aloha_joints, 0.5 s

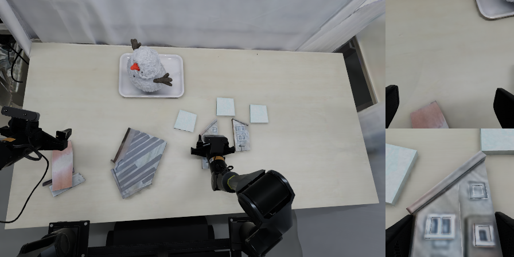R joints 34 117 -26 36 -44 -4, 339 -182 19, 74 2 -67, 3 -100 0, 71. L joints 15 77 -45 -32 36 51, 325 326 191, 55 -14 -82, -24 -97 1, 91. Camera 154 -1 871, 25 -13 -96, -1 -99 13
[0.255, 1.350, -0.783, -0.553, 0.622, 0.893, 0.92, 0.599, 2.039, -0.459, 0.622, -0.776, -0.071, 0.71]

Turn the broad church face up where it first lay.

[0.255, 1.350, -0.784, -0.552, 0.622, 0.893, 0.93, 0.608, 2.005, -0.454, 0.650, -0.746, -0.102, 0.92]
